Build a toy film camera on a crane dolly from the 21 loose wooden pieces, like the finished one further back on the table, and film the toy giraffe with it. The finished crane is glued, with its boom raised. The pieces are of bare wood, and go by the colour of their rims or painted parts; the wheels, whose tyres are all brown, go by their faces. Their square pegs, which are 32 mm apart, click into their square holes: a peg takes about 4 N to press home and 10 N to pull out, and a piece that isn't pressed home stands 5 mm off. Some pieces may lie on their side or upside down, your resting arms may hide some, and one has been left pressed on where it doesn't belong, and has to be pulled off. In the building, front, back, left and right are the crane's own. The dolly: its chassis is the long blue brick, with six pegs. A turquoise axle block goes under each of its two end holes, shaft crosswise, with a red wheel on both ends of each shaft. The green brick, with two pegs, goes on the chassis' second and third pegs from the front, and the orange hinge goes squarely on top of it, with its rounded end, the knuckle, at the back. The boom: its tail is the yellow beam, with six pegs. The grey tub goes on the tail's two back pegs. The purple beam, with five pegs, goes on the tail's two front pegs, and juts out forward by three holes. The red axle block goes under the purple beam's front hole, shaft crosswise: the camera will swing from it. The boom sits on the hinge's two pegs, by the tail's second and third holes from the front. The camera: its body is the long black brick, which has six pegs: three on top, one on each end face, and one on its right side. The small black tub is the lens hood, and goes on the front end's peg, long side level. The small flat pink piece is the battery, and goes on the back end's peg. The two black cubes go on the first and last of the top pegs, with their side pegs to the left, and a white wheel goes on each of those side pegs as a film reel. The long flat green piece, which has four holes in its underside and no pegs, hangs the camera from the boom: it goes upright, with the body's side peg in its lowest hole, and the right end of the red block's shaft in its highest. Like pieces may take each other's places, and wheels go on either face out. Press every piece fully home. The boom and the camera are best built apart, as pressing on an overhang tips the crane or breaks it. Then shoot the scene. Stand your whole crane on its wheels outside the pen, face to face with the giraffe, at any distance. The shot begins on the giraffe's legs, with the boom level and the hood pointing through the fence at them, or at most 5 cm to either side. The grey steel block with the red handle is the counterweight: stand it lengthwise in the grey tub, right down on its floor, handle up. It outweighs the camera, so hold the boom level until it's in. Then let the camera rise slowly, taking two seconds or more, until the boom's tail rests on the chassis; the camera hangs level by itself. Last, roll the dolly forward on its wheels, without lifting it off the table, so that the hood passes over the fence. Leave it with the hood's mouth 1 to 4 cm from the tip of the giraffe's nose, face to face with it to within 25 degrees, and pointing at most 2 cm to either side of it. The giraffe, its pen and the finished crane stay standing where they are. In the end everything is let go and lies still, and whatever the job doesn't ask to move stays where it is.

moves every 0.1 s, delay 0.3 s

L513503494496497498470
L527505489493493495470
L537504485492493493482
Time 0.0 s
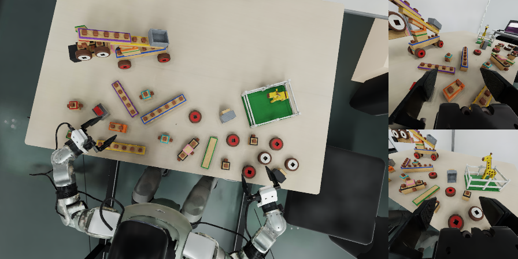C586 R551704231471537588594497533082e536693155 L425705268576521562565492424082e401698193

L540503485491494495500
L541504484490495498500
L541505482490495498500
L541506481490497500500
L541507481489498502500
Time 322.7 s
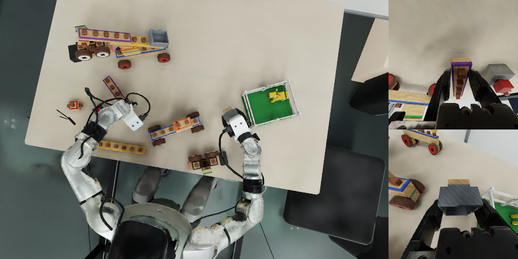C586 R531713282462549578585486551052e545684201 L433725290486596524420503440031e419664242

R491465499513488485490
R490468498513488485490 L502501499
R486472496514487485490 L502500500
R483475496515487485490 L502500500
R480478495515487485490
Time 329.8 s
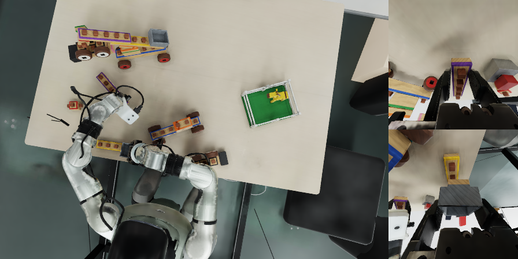C586 R441715246447585505484496401052e505664230 L430724294490596525425510434031e420664242

R502510505503500497490e494492500
R502510504502500497490
R501511503
R501508504502500498490
R502505505
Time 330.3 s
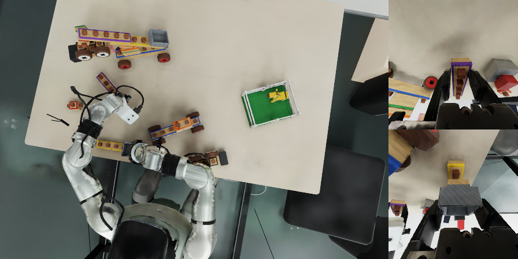C586 R441720247450587506487499401052e503664230 L430724294490596525425510434031e420664242

R502503505
R502501506
R502501506
R502501505
R502501505
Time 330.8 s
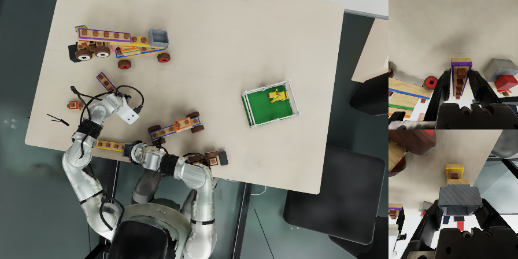C586 R441722247451587506487499401052e502664230 L430724294490596525425510434031e420664242

R502500504
R501500503
R501500502
R500500502
hold
hold
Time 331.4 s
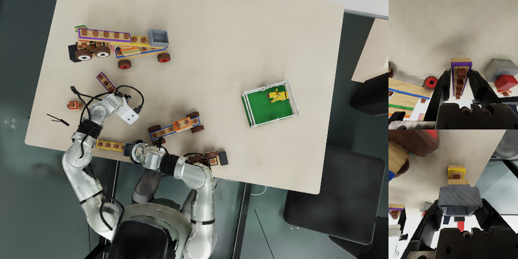C586 R441722248452587507487500401052e502664230 L430724294490596525425510434031e420664242

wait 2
R501502499
R503505499
R503506499
R502506499
R501505499e498496500
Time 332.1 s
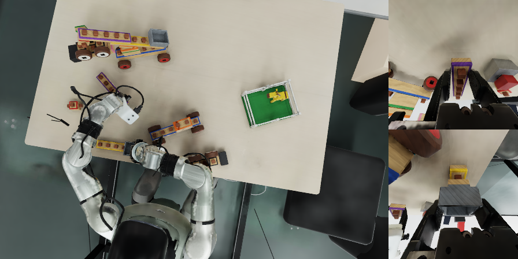C586 R441722248452587508486501401052e502664230 L430724294490596525425510434031e420664242

R501505499e498495500
R500504497
R500503497
R500502498
R501502498
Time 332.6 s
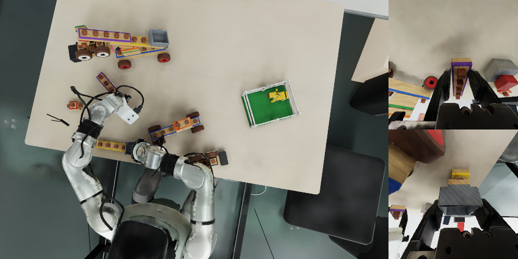C586 R442724249452587509487503401052e502663230 L430724294490596525425510434031e420664242

R501502498
R501502498
R501502498
R501502498
R501499500
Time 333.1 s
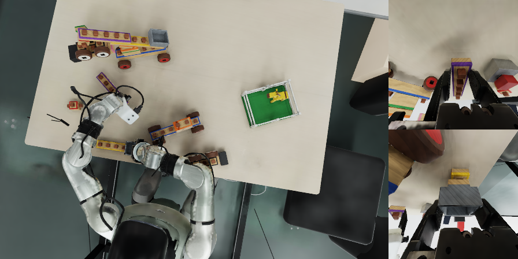C586 R442724249451587509487502401052e501663230 L430724294490596525425510434031e420664242

R501496502501500500490
R501496500500500500490
R500496499499501500490
R498498498
R498499500
R497499500
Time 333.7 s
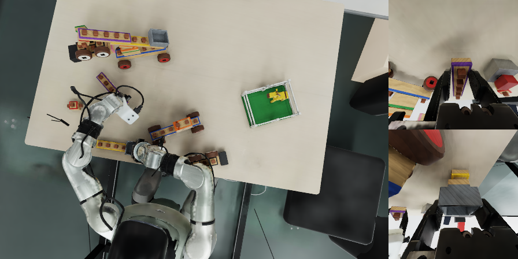C586 R443724248452587508486501401052e501663230 L430724294490596525425510434031e420664242

R498499501
R499500500
R499501500
R498500501
R499500501e497496500
R500500501
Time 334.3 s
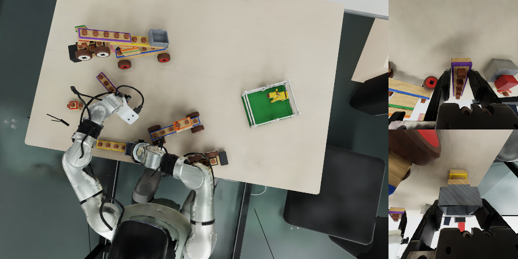C586 R442724248452587508486501401052e501663230 L430724294490596525425510434031e420664242

R502501501
R501501501
R501501501
hold
hold
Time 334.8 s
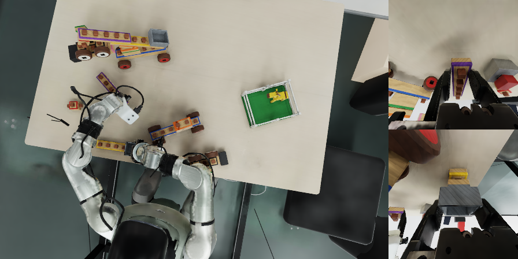C586 R442724248452587507486501401052e501662230 L430724294490596525425510434031e420664242

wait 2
R503506499500500499490
R506512498499500497490
R509517496499500494490
R511519494498500492490
R510517493498500492490
R509513494497500496490
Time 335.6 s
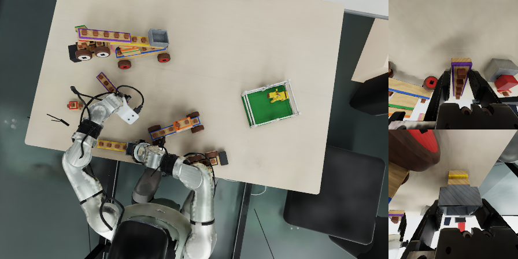C586 R442726248452588507486500401052e501663230 L430724294490596525425510434031e420664242

R508512495497500498490
R507512495497500498490
R507512494498499496490
R501503497500499498490
R494494501502499502490
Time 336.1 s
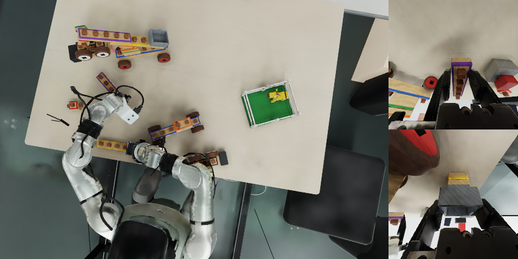C586 R442727248452587507485500401052e500664230 L430724294490596525425510434031e420664242

R495494500
R496496500
R498498500
R498498501
R498498500
R498498500
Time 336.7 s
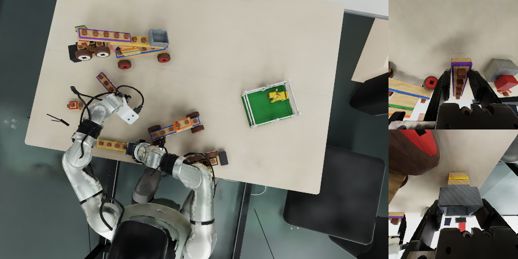C586 R442727248452588507485500401052e501664230 L430724294490596525425510434031e420664242

hold
hold
hold
hold
R501486501500504500490
R502472502500509500490
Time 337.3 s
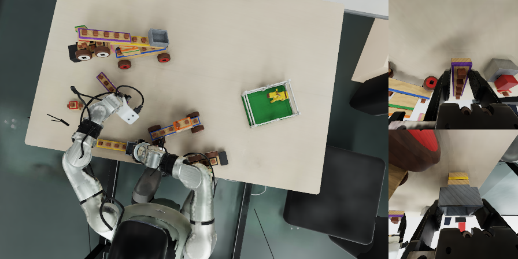C586 R442726248452587508485501401052e501662230 L430724294490596525425510434031e420664242

R502462501499517500490
R502461498497522501490
R502462497496524501490
R502462497496524501490
R504475500497524501490
R507487503497524501490
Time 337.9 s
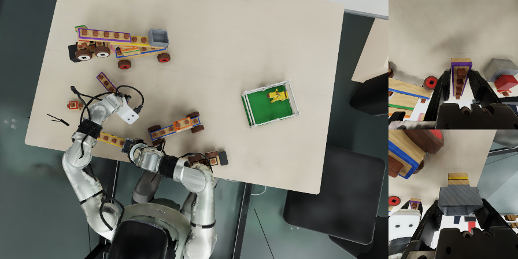C586 R443712250456587521463504407052e502656230 L430724294490596525425510434031e420664242

R506509505497525502490
R504525504497525502490
R503535502498524501490
R503532501498521500490
R503526501499517500490
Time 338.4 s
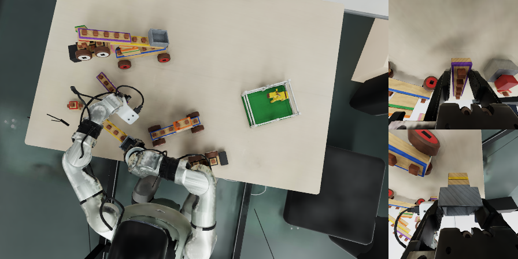C586 R445709252465587534434502425052e503656229 L430724294490596525425510434031e420664242

R502521501499513500490e498522500
R502518501499510501490e499520500
R501515501500507501490
R501510505501506500490
R501511502500505500490
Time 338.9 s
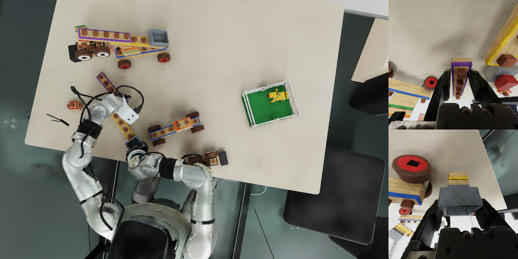C586 R445721251473588538419500442052e501665230 L430724294490596525425510434031e420664242

R502510502500504500490
R502510501500504500490
R501510501500504499490
R501509500500504500490
R502505501
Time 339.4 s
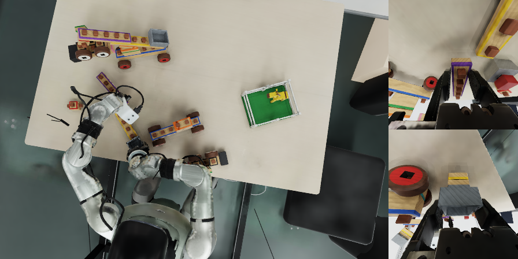C586 R445725252475588541415500447052e501670230 L430724294490596525425510434031e420664242

R502503501
R501502500
R502502500
R502502500
R501501500
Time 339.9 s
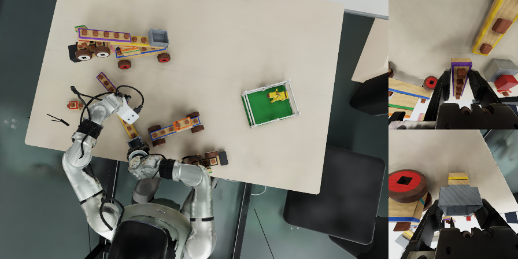C586 R446727252476587542413500450052e500671230 L430724294490596525425510434031e420664242

hold
hold
R500500499500500500520
R500500499500500500520
R500500499500500500518
hold
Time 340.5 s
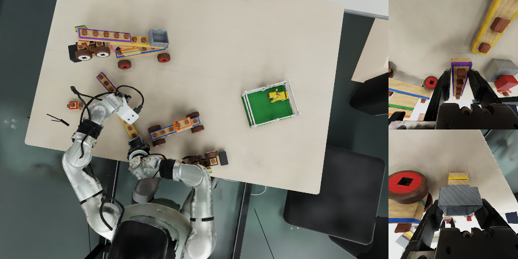C586 R446727252476587542413500451053e500671230 L430724294490596525425510434031e420664242

hold
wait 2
R504489496 L502497485498504502490
R508477492499501501500 L503493471497509505490
R505477492 L505494473498509504490
R502473491496503506500 L507496474498510504490
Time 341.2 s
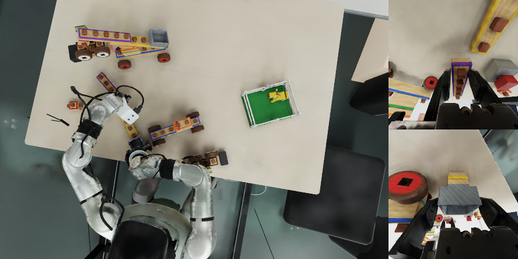C586 R447726252477587543413501451071e502671230 L430723293490596525425510435031e418663241

R503467493494505509500 L506496473498510505490
R505463494494506511500 L504495473498510505490
R503461493493505513500 L505505479498509504490
R503460494492506515500 L504514485498506503490
R502465496493506513500 L503515490499504502490
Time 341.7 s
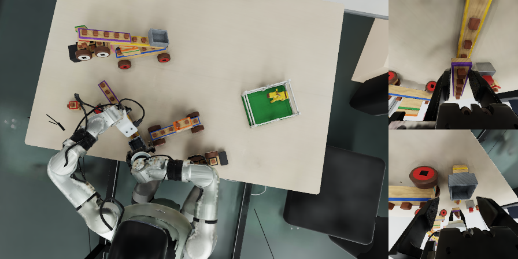C586 R450714251473587541410493457071e508667230 L432721281488597523417502445031e412660237

R501464496493506513500 L502510494
R502461496492506514500 L502504497
R503466498493506512500 L501501499
R504465497492506514500 L501501499
R506462497492507516500e516499494
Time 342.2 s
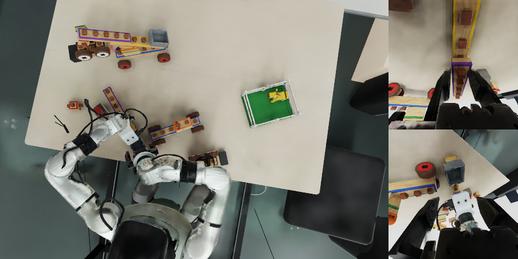C586 R453699250461585536409472468071e517663229 L432724277486597522414500449031e410660236

R505470499494506513500e512500495
R506471497493505513500
R511468499492507515500
R519466500490510518500
R520468500489509519500
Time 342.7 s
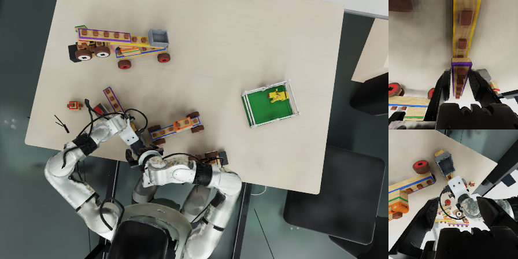C586 R456686250449580533414454480071e525662226 L432724277486597522414499449031e410660236

R524472500490509520500
R526474500490508520500
R530478501491508520500
R531480500491507520500
R535485502491508520500
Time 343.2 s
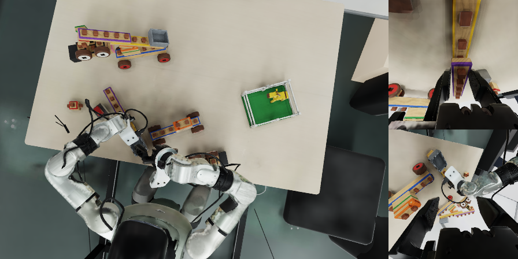C586 R468675252436570532427432503071e535663219 L432725277486597522414499449031e410660236

R536488503492508519500
R525490502495505515500
R525491502495505515500e509512484
R530494503494506516500e508514483
R526495503495506513500
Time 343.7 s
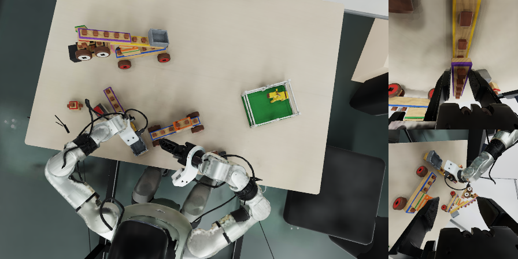C586 R484672254425557534448418523071e544668208 L433725277486597522414499450031e410660236

R527495503496506514500
R531499503495507516500
R525498503496506513500
R523500503496506514500
R525505504495507516500
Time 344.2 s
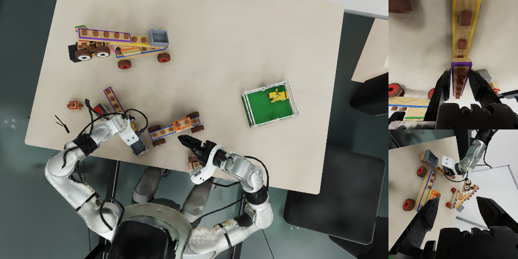C586 R496674255419546537467413537071e548673202 L433725277486597522414499450031e410660236

R529515505493509519500
R523515504495508517500
R516514503496506515500
R509505502499504509500
R507503501499503508500
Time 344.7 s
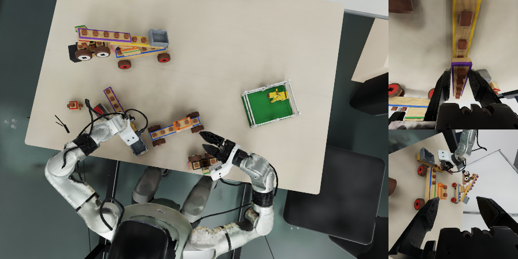C586 R507681257416534543490413549071e549678196 L433725277486597522414499450031e410660236

R506504501499503507500
R507506501499503508500
R505504501499503507500
R505503501500503506500
R504502501500502506500
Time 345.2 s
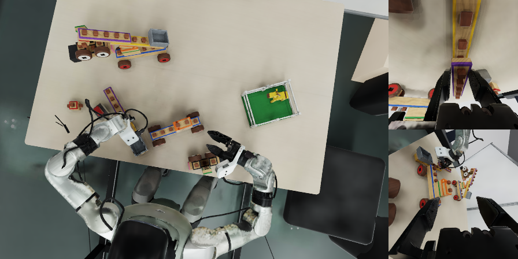C586 R510686257416528546501415553071e548682194 L433725277486597522414499450031e410660236

R504503501500502506500
R504503501499502505500
R504502501499502505500
R502499501500501504500
R501497500501500503500
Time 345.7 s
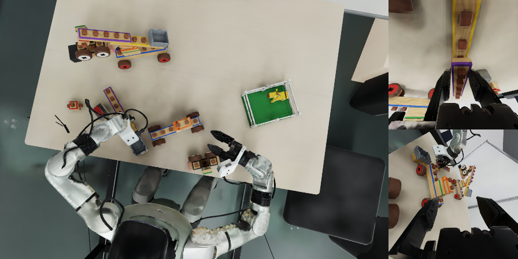C586 R512689258416524548508417555071e547685193 L433725277486597522414499450031e410660236

R500496500
R500496500
R500496500
R499496500
R499496500
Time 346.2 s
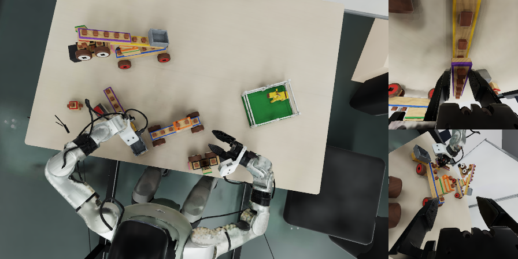C586 R513690258416523549509417555071e547685193 L433725277486597522414499450031e410660236

R499498500
hold
hold
hold
L499503499
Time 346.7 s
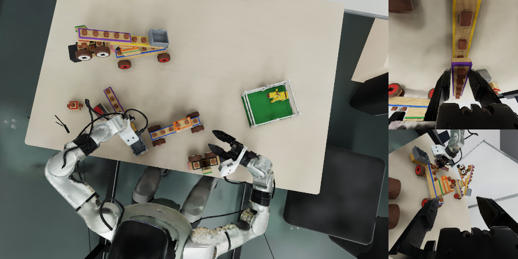C586 R513689258415522549510417555071e547685193 L433725277486597522414499450031e410660236

L498505499
L498506500
L498505500
L498505500
L498505501
L499503501
L499503500
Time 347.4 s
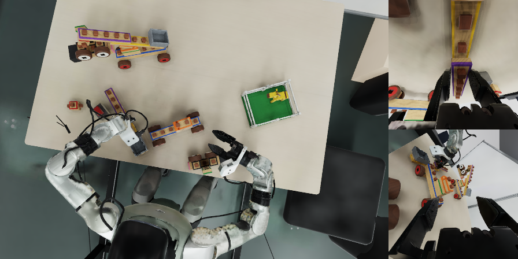C586 R513689258415521549511417555071e547685193 L433727276487597522413499450031e410660236

L498503499
L498503499
L498502499
L498502499
L498502499
L498502499
L499499500
L501496500500500500490
L500496500
L499497501500502500490
L499498502
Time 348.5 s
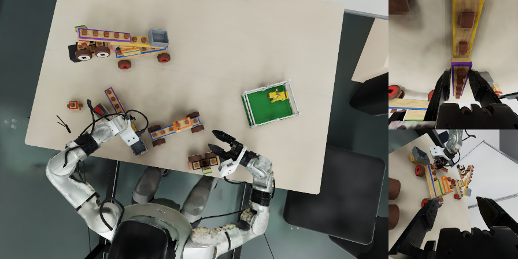C586 R513689258415521549511417555071e547685193 L433727277487597522413500450031e411661237

L499499502
L499500502
L499500502
L498500501
L498501501
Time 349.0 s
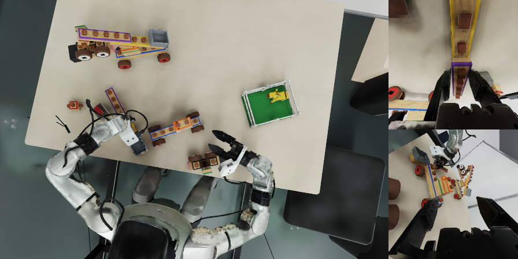C586 R513689258415521549511417555071e547685193 L433727276487597522412499452031e410661237

L498501501
L499501502
L499501500
hold
L499501499
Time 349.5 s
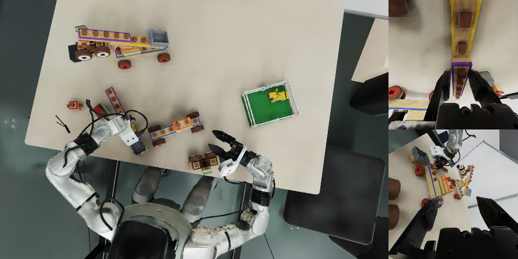C586 R513689258415521549511417555071e547685193 L433727277487597522412500452031e411661237

L498502500
L498502500
L499502499
L499502499
L499502499
